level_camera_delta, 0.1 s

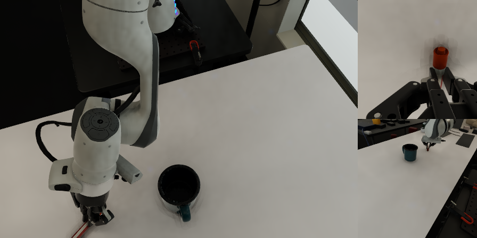R -226 803 178, -24 92 -31, 76 -2 -65, 17. Camera 825, 0 86 51, 100 0 0

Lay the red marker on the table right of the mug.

R498507485500498502483
